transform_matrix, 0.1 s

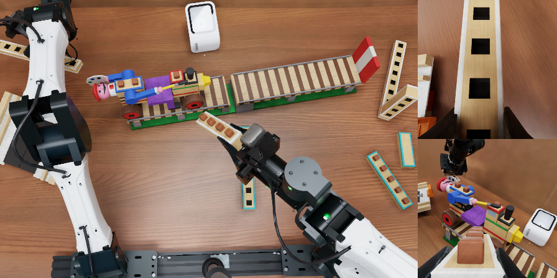R 244 -18 261, 71 69 -15, 70 -70 11, 31. L 513 443 127, 13 63 -76, 93 -35 -13, 31. Camera 22 33 910, 31 -2 -95, -3 -100 1
right matrix: 0.028 0.703 0.710 0.244 0.186 -0.702 0.688 -0.018 0.982 0.113 -0.151 0.261; gripper: 0.031
left matrix: 0.347 0.928 0.134 0.513 0.693 -0.350 0.630 0.443 0.632 -0.126 -0.765 0.127; gripper: 0.031

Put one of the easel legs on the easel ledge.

right gripper: 0.000
left matrix: 0.471 0.870 0.142 0.482 0.668 -0.457 0.587 0.435 0.576 -0.182 -0.797 0.173; gripper: 0.000
